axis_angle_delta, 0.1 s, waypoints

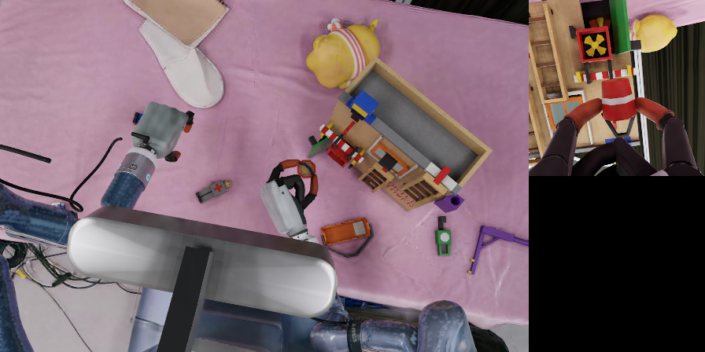R 428 -80 166, 86 -45 -22, 49 87 13, 33, tips 28 103 116, 23 131 140, 4 69 73, -14 77 67, -32 79 67. L 446 184 133, 2 -12 -99, 99 -15 4, 43, tips -17 90 123, -3 127 150, 7 71 81, 25 77 72, 45 80 77. Camera 228 -36 1111, 18 4 -98, 20 -98 0

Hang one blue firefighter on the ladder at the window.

right position: 1.7 -1.5 4.0; rotation: 0.17 0.11 -0.98 10.9; gripper: 0.0; thumb: 0.0 -0.1 0.1; index: 0.0 0.0 0.0; little: 0.0 0.0 0.0
left position: 2.9 5.3 -2.1; rotation: 0.97 -0.03 0.23 10.4; gripper: 4.2; thumb: 0.0 0.1 -0.1; index: 0.0 -0.1 0.0; ring: 0.0 0.0 0.0
